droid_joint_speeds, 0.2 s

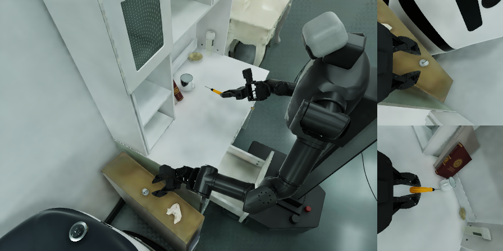R joints 11 -14 26 -122 -44 23 -53, 446 -116 101, 82 -8 -57, -27 -93 -26, 20. L joints -5 40 -8 -76 62 19 30, 512 544 -9, 66 40 -64, 53 -85 1, 49. Camera 160 805 1118, 28 -50 -82, -87 -49 0

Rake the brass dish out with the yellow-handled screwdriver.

[-0.07, 0.30, -0.77, -0.27, -0.98, 0.28, -0.46, 1.00, 0.00, 0.00, 0.00, 0.00, 0.00, 0.00, 0.00, 0.46]
